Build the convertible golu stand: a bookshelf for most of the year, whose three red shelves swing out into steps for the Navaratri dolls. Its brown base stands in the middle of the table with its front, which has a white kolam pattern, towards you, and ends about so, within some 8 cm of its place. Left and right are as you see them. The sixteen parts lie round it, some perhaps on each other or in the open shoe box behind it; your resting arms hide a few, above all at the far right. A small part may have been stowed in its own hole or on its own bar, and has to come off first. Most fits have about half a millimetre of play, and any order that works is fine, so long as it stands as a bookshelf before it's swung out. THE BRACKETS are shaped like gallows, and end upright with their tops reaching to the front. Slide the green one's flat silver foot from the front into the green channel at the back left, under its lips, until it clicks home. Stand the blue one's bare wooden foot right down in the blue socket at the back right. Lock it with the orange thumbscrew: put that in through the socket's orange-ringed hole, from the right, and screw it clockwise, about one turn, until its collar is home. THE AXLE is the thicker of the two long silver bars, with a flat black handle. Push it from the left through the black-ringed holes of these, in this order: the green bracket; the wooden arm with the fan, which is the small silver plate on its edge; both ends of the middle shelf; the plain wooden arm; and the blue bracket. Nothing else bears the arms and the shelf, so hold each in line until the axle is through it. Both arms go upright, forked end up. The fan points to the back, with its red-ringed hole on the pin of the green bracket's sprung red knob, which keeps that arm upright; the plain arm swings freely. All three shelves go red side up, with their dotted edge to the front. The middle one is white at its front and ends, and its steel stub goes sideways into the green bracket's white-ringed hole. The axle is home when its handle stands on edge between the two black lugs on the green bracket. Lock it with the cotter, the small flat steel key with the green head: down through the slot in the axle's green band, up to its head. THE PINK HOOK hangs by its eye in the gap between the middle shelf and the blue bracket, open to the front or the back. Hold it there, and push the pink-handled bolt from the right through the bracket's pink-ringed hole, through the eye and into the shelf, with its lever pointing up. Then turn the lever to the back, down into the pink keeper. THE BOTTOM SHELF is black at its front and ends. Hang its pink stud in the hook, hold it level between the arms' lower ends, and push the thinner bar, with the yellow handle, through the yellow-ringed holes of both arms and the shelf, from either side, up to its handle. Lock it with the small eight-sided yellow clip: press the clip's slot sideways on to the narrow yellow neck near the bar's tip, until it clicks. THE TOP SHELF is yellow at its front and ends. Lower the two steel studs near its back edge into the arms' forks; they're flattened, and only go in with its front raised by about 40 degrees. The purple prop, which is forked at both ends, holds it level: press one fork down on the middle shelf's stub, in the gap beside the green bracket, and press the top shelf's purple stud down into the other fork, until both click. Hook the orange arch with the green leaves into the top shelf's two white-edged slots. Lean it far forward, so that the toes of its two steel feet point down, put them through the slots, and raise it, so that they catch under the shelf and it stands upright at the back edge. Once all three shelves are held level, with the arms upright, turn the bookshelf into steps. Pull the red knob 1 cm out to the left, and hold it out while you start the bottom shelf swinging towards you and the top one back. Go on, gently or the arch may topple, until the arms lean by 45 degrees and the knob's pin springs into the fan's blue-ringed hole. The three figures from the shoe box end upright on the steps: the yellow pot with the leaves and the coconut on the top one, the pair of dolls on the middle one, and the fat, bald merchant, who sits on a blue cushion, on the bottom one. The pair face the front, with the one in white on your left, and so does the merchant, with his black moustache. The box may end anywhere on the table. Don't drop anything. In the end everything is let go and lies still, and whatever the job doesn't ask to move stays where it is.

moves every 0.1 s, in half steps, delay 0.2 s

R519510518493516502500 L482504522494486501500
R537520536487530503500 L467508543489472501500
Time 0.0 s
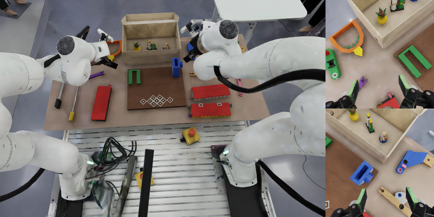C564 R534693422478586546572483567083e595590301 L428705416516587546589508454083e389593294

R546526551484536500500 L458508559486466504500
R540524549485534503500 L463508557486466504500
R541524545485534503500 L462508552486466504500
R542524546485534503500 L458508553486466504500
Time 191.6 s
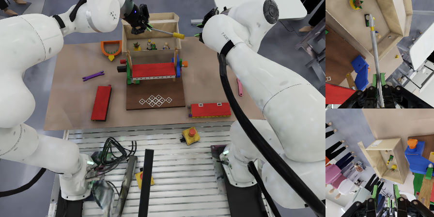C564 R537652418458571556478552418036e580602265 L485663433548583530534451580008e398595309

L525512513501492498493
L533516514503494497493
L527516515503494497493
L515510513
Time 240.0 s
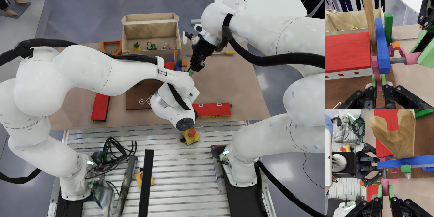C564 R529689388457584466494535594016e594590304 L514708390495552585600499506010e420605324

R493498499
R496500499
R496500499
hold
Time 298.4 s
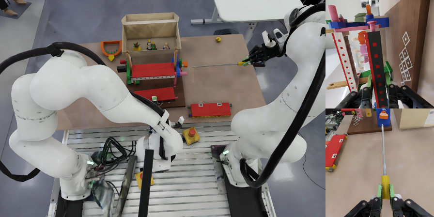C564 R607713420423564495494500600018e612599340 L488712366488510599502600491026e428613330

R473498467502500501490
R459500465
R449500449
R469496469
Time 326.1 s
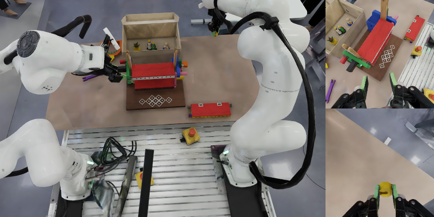C564 R575713478506599489573503568029e590620369 L456660368544584533564497423048e334618272

R440462466512492520490 L483472533480500483500
R465470473507496514490 L492482519488502490500
R468482479507494514490 L493484518488502490500
R455482478510492516490 L489480522485498487500
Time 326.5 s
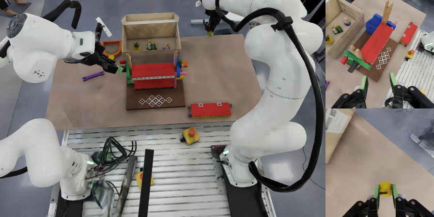C564 R567708473495600496569506572029e590611361 L454656372551583524563482425048e332618277

R442462467513490519490 L483472533480500483500
R465470473508494512490 L492480519488502490500
R468480479507494514490 L496482517488502490500
R459478481509492518490 L491478521486498486500
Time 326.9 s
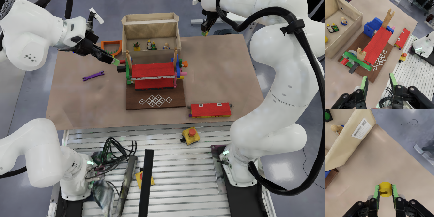C564 R557702468485599502564508576029e590605353 L451652377558580515562469428048e331619281

R442462470513492522490 L483472533481500482500
R464472475508494512490 L489482519488502490500
R468480479507494514490 L493480518488502490500
R457476480509492518490 L491476524485498487500
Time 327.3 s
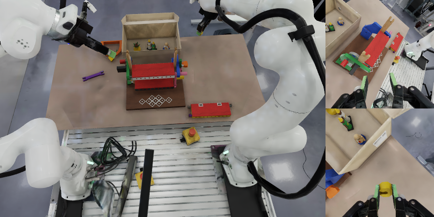C564 R548696463474596508559509580029e590600345 L449648382565575507559456432048e329619286

R442460470513490522490 L483472533481498482500
R465472473508494512490 L492482519489502488500
R465476479507496514490 L493480518491502489500
R459474481510492516490 L489476522485500487500
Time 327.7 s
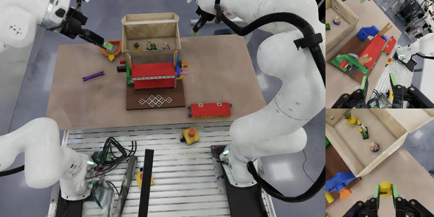C564 R540691457464592512553510584029e589596338 L447644387572570500555443439048e328620292

R442460470513490522490 L480470533481498482500
R462472476508494512490 L491480521489500488500
R466476482507494514490 L493480518489500488500
R456472481509492518490 L488474521485500487500
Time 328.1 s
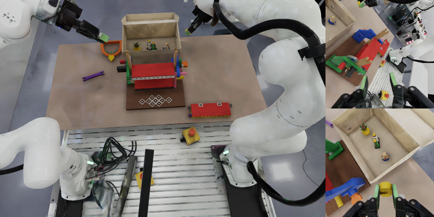C564 R531685452454587516547509588029e587594331 L444640392578563494550433446048e327621297

R442460470513492522490 L480470533481500482500
R464474478510496513490 L491478521489502488500
R465476479510494513490 L495478519489500488500
R455470478509492518490 L488474521486498486500
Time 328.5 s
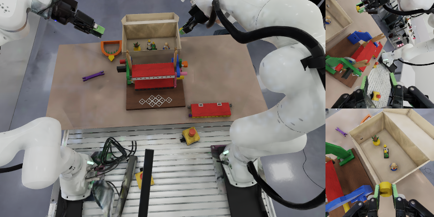C564 R522679447444580519542508591029e586592325 L442636397583554488544423454048e327623302

R440458468510490522490 L480470533481500482500
R462472476508494512490 L489480519489502488500
R466474482508494515490 L492476519489500488500
R455468478512492517490 L488472521484498484500
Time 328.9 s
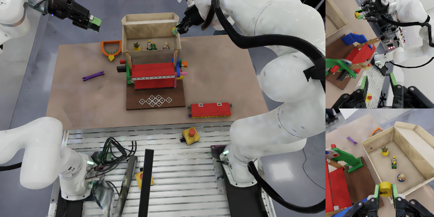C564 R513673442434573520536506593029e584591320 L439632402588545483537415463048e326624307

R439456467513490522490 L479468532481498482500
R464472478508494512490 L489480519489502488500
R464474483507494514490 L499488507
R456468481509492518490 L500494497
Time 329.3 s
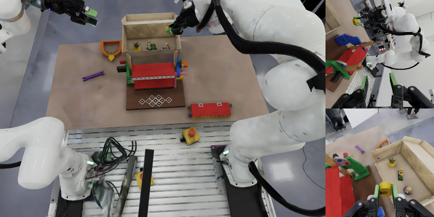C564 R504667437426564521530503595029e584591315 L437628407591535479529408473048e326627312

R439456470512490523490 L496496499
R463470479508494515490 L497496497
R465474479508494515490 L498496499
R455466478510492516490 L498496499
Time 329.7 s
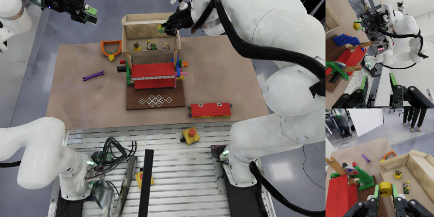C564 R495661432418554521524500597029e583591312 L437627407591534479528408473048e326627314

R440456468513490522490
R464470481507494514490
R466472482508494515490
R457464477512492517490
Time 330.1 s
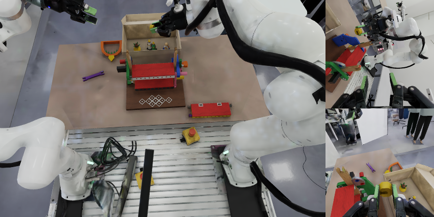C564 R486656426412544519519495598029e583591310 L437627407592534479528408473048e326627313

R439454467513492522490
R464472481507496514490
R466472482507494514490
R457464477510492519490
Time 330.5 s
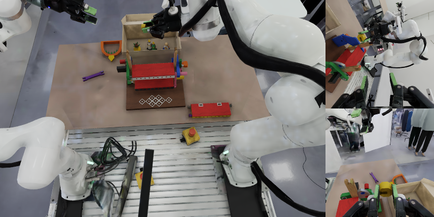C564 R477650421407533517515490598029e583591309 L437627407592534479528408473048e326627313

R439454470512490523490
R462472484507494514490
R463472488507494514490
R454462480512492517490
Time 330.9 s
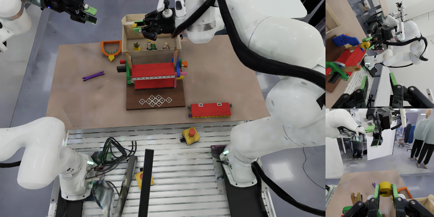C564 R469644415403522514511485598029e583591308 L437627407592534479528408473048e326627313

R442458473512490520490
R462472484507494514490
R471474491507496514490
R472474490507496514490
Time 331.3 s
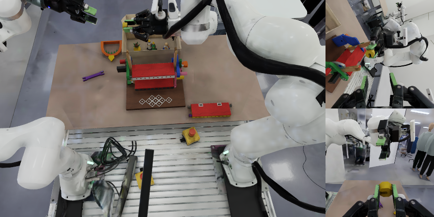C564 R460638410401511509507480598029e582591310 L437627407592534479528408473048e326627313

R469476487505496512490
R477480494504496508490
R481482495504496508490
R484484497505498507490
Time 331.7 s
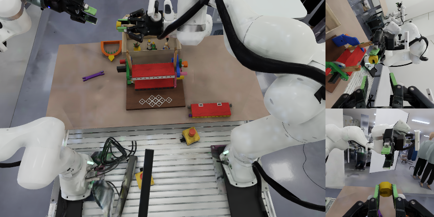C564 R455634407400504507505476597029e581591311 L437627407592534479528408473048e326627313

R486486498503498505490
R487484497502498507490
R484484497502498507490
R486488498502498507490
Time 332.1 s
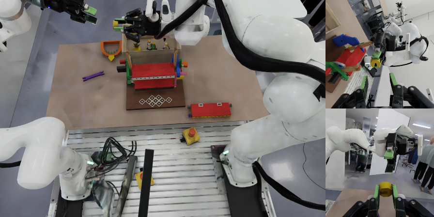C564 R452632406400501505504474596029e581591312 L437627407592534479528408473048e326627313

R490490499
R495490503
R497492503
R497492503
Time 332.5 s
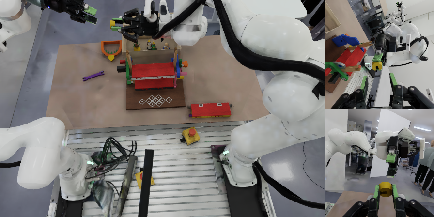C564 R450631405400499503504473596029e581591313 L437627407592534479528408473048e326627313

R497492503
R497492503
R497496503
hold
hold
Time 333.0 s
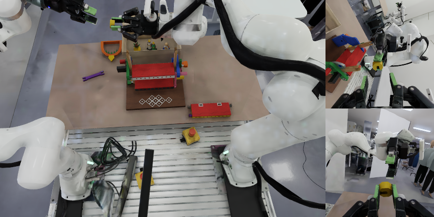C564 R450631405400498504504473596029e581591313 L437627407592534479528408473048e326627313

hold
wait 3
L521510497498500499500
L539518494
L542518493
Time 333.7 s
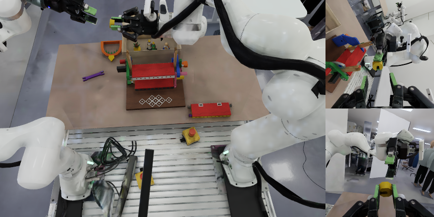C564 R450630405400497503504473596029e581591314 L437627407592534479528408473048e326627313

L532512496500500497500
L521508497
L524510496
L520508498
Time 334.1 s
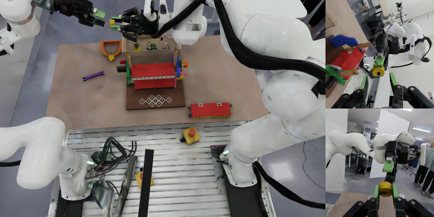C564 R450630405400497503504473596029e581591314 L445630405592533479527407474048e326627315

L511504499
L508504499
L511504499
L515506497
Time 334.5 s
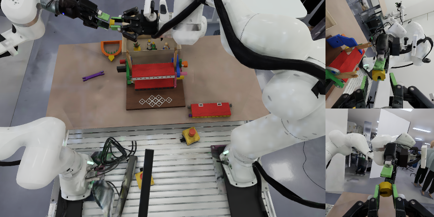C564 R450630405400497503504473596029e581591314 L448631405592532478527407474048e327627316

L517506498
L510504501
L504502501501500498460
L500502503500500500460
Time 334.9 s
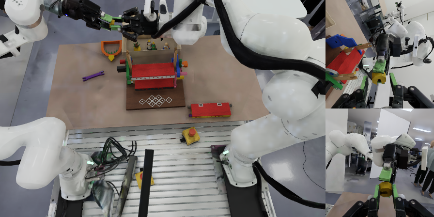C564 R450630405400497503504473596029e581591314 L451632404592532478526407474048e327627316

L499502502500500500460
L499502502500500500464
L499502502500500500470
L500502500500500500470
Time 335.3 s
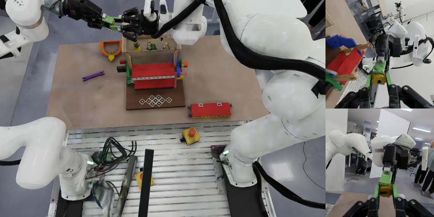C564 R450631405400497504504473596029e581591314 L451632404592532478526407474030e327627316

L500500500500500500470
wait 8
R499500502
R499500504
R499500504500500500514
R499500504500500500512
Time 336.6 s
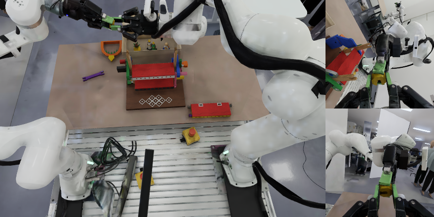C564 R450631405400497504504473596029e581591314 L451632404592532478526407474030e327627316

R500500503500500500512
R500502503500500500506
R500504500
hold
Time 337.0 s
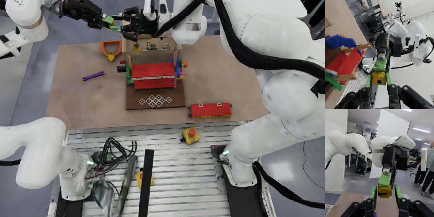C564 R450630405400497504504473596041e581591314 L451632404592532478526407474030e327627316

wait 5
R530502499
R559502497
R574516481498502490500
R561528465497502482500
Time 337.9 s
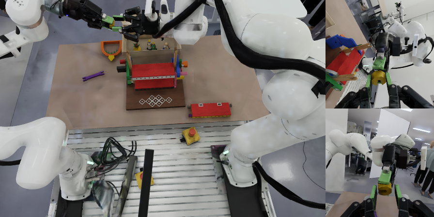C564 R453631406400497504504473596041e581591312 L451632404592532478526407474030e327627316

R545532462498502480500
R545532465497502482506 L494520498508500496490
R546542463495502478506 L488538495519502493490
R544544456495502475505 L482554490522504490490
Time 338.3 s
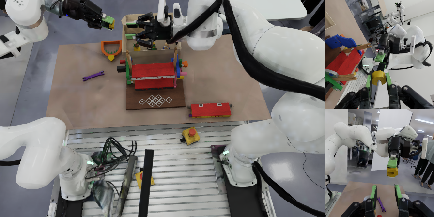C564 R465636400400508505502474596042e585591300 L451633404592532479526407473030e327628316

R527522471497502485500 L488534493512502495490
R527524473499502486500 L491530495512502495490
R534536471498502480500 L493534496518502494490
R547544456496502476500 L485550493520504491490
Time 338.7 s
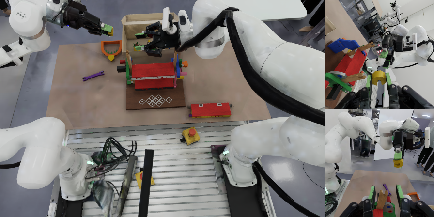C564 R472644393403522505500476597047e587592289 L448640403594529481520410461030e322634314

R528520469497502485500 L487534494514502493490
R529526475497502485507 L490530494514502496490
R534534471497502479507 L491536495518502494490
R547544456496504476505 L486550491520504491490
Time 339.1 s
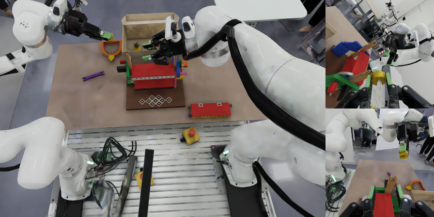C564 R479651386407535506498478597048e589595279 L446648402595526482514415450030e318641313

R530520467499504486500 L487534494514502493490
R527526473499502486500 L488530495512502495490
R534536471497502479500 L490536494518502494490
R547544459496504473500 L485550490520504491490
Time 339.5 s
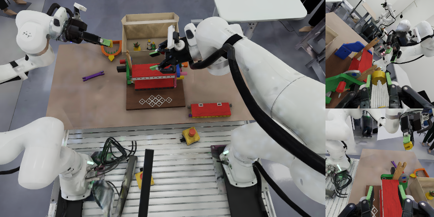C564 R486657379412547506496480598055e592598270 L444655401596524483509421440030e315648311

R530520467499502486500 L488534493514502493490
R527524471499502486507 L488530495514502496490
R536536473497502482507 L490538497519502495490
R547544459496504473505 L485554493522502492490
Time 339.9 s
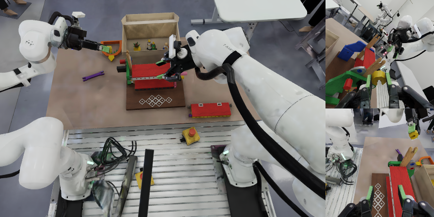C564 R493664373419559507495482598055e594603262 L442662399596521484504428431030e312655309

R528520469499502486500 L488536493512500495490
R529526477497502485500 L488532493514500499490e495508481
R538538480495502481500 L488538495521500499490e497500479
R551548470496504473500 L484556492523500498490
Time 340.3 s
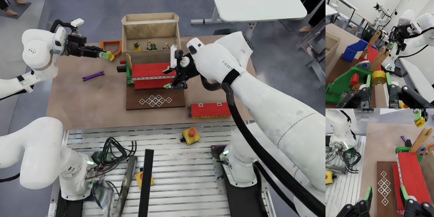C564 R500671367428569506494484599061e596608255 L439670398597519485500437422030e310661306

R529522477500502487500 L488538493513498497490
R530528489499502486508 L488532493514498499490
R539542496497502482508 L488540495521498499490
R554554495496504473507 L484556492524498499490e496504473
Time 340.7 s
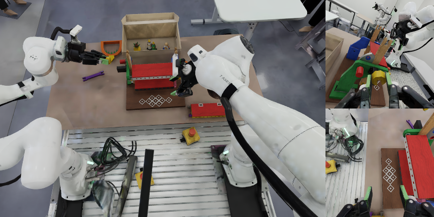C564 R508679362438579506493487599062e597612250 L437678397597519488500448414030e309663302

R532528496499502486500e483514486 L488534493514498499490e499494479
R532528496499502486500 L488532493512498502490
R543540499497502482500 L488540495519498503490
R554556498498502475500 L485556493523496501490
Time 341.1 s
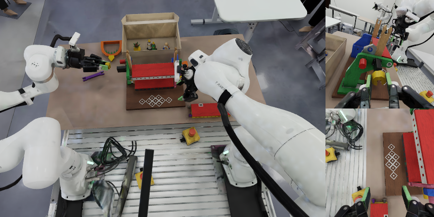C564 R516687361450586505493490599069e595613249 L434686396598520492501460408030e309665298

R530528499499502486500 L488536493514496499490
R530530499499502486506 L492530494514498502490e500494482
R541540498498502480506 L495536496520498504490e501488490
R555554496498504475505 L497550495522496502490
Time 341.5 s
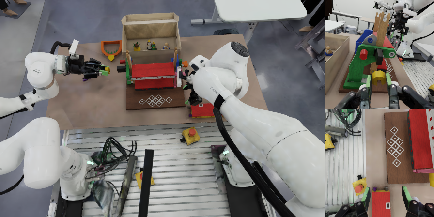C564 R524696360461592503493493599070e591614248 L432693395598521497503472404030e308667294

R531530500499502486500 L495532493514498499490
R528530500499502486500 L509524495514498502490
R540540499498502480500 L526522501519498505490e502488517
R554554498498504475500 L540530502520496507490e501486527
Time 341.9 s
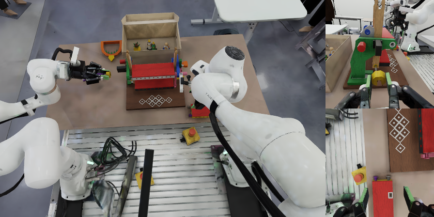C564 R533704360474597502493496600076e588615248 L432700394598522501504485401030e308667292

R531530503499502486500 L524524502512498505490
R528530500499502486507 L533516504506500502490
R538540501498502480507e470494511 L549518504506500502490
R550550500498502477506e463494513 L566520505506498502490
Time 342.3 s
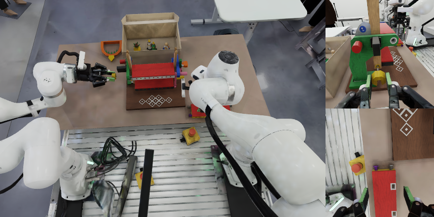C564 R541713359488599501494499600076e584614249 L438704394597525505506497400030e308666297

R531532503499502486500 L549516507
R509510502 L532514506
R497502503 L522514502
R496498502 L530514502
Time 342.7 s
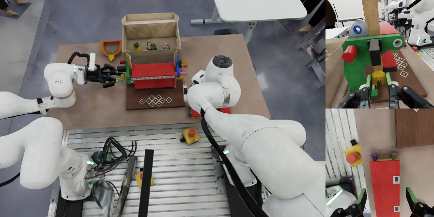C564 R549720359500600499495501600083e580613251 L449707395597525506506500400030e309667307

L529512503
Re488510493 L520510504
Re486510491 L510508503
L510508503
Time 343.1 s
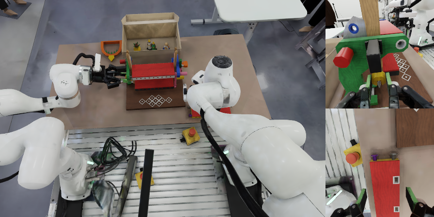C564 R549720359500600499495501600083e579613251 L454709395597525506506500400030e311668313

L513508503e506490521
L516508503e508490522
L513508503
L506506502
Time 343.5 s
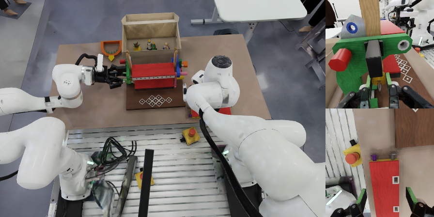C564 R549720359500600499496501600083e578614250 L457709395597525506507499400030e311668315

Re490508494 L499506502
Re490508494 L497504500
L497504500
L497504500
